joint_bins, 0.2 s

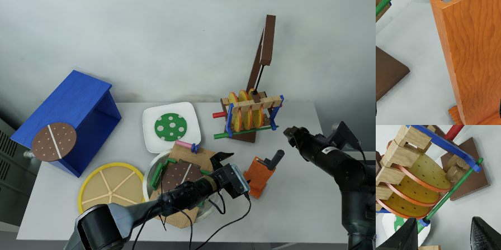R joints -15 65 -67 29 53 16, 328 -288 327, 75 20 -63, -35 -70 -63, 39. L joints -57 110 -67 -5 -15 17, 302 -160 153, 53 -73 -43, -84 -48 -23, 93. Camera -2 -11 944, 51 2 -86, 0 -100 -2

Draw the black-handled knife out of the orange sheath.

137 108 137 116 125 119 101 109 140 129 71 95 151 242
